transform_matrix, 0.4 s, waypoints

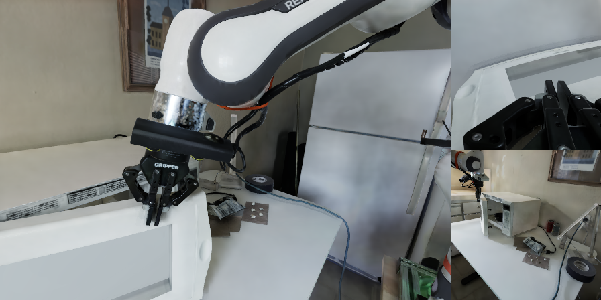R 500 362 290, 9 22 -97, 56 79 23, 10. Camera 197 563 522, 58 -77 -27, -79 -61 6
matrix: -0.823 0.562 0.086 0.500 0.565 0.795 0.222 0.362 0.056 0.231 -0.971 0.290; gripper: 0.010

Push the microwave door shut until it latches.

matrix: -0.891 0.410 0.193 0.541 0.444 0.876 0.188 0.304 -0.092 0.253 -0.963 0.290
